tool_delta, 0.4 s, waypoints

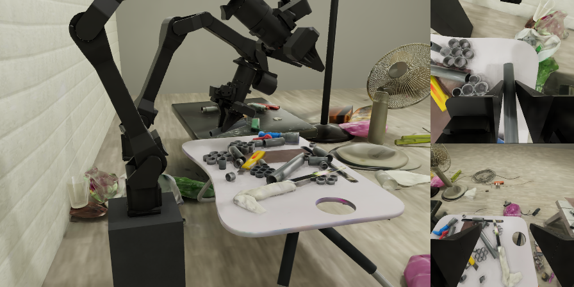R 189 95 827, 74 64 19, 26 -1 -96, 85. L 20 317 1155, -39 90 -19, -44 0 90, 17. Camera 371, 0 30 95, 100 1 0

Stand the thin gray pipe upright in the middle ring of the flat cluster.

R500500500500500500500 L519492473499486501483
